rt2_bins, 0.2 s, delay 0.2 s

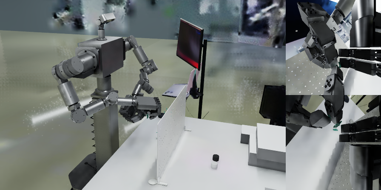R 345 -28 236, -12 19 -98, -95 26 16, 22, tips -111 -53 140, -106 -75 138, -84 -92 138, -51 -80 43, -35 -101 42. L 305 -30 229, 95 -29 13, -30 -95 5, 14, tips -109 65 134, -100 78 132, -78 95 132, -46 83 42, -29 104 40. Camera 898 -1679 1015, -32 88 -34, 94 34 0

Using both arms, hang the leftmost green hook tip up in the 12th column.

0 128 128 129 128 128 128 223 128 128 128 128 128 128 128 128 128 128 128 128 128 128 128 128 128 128 128 128 128 239 128 128 128 128 128 128 128 128 128 128 128 128 128 128 128
